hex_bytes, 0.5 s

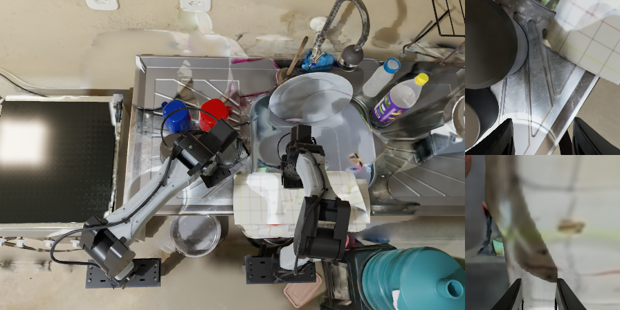R 255 1122 279, 3 100 -1, 1 -1 -100, 24. L 23 956 261, 22 96 14, 50 1 -86, 43. Camera 1148, 7 95 30, 100 -7 0

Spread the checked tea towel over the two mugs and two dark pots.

91E8086757FD7B77FE98C8AD86C8D9800794891930
